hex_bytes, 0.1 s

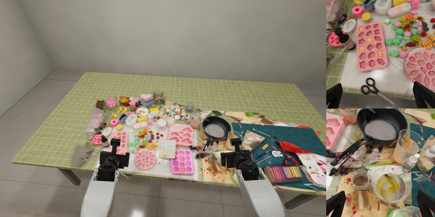R 353 751 435, 8 64 76, 99 -15 1, 89. L -238 749 431, -9 64 76, 99 15 -1, 89. Base. Camera 952, 0 70 72, 100 0 0

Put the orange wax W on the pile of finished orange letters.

80080080080080080001C8008008008008008000338377E3808
